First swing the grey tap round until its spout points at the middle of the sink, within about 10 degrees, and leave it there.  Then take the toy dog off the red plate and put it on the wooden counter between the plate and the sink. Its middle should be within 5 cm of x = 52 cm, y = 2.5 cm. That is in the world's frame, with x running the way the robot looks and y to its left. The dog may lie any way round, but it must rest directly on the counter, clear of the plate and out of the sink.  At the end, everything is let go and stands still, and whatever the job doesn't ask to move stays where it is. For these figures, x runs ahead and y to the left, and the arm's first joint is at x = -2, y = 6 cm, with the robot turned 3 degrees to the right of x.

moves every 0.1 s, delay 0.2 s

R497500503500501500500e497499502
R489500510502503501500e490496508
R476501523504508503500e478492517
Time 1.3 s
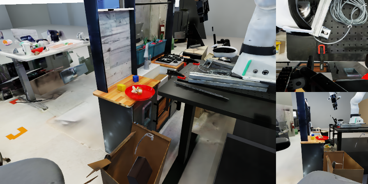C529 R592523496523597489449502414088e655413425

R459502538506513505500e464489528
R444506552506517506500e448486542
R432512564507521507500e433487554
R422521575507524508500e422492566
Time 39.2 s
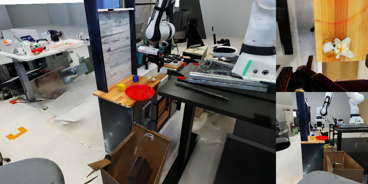C529 R525603517499600501415499553088e573446470

R504494496
R504495497
R503496497
R502497498
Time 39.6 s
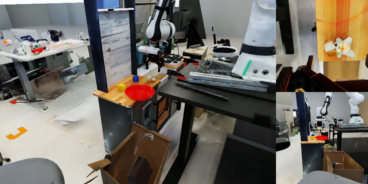C529 R526602516500600501415499552088e573445469

hold
hold
hold
hold
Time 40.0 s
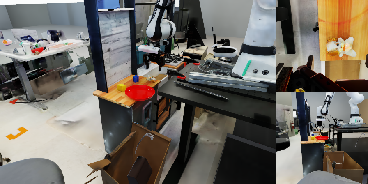C529 R526601516500600501415500552088e574444469

hold
hold
hold
hold
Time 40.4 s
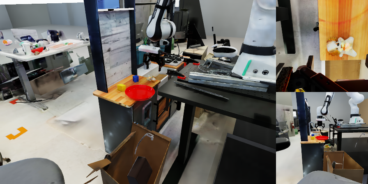C529 R526601516500600501415500552088e574444469

hold
hold
hold
hold
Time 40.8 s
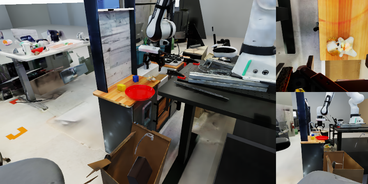C529 R526601516501600501415500552088e574444469

hold
hold
hold
hold
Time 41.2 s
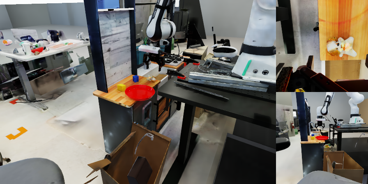C529 R526601516501600501415500552088e574444469

done
